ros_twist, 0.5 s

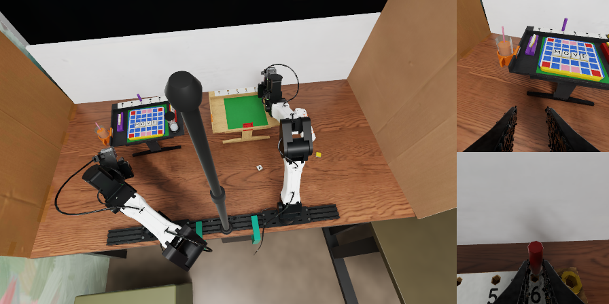R 611 -254 197, 93 -2 -36, -2 -100 1, 10. L 234 384 247, 88 22 -42, 24 -97 -1, 25. Camera -194 -10 1011, 48 -3 -88, -10 -99 -2

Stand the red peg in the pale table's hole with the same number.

right_twist: {linear: {x: 0.002, y: 0.000, z: -0.017}, angular: {x: 0.01, y: 0.03, z: 0.01}}
right_gripper: {position: 0.000}
left_twist: {linear: {x: 0.000, y: 0.000, z: 0.000}, angular: {x: 0.00, y: 0.00, z: 0.00}}
left_gripper: {position: 0.026}
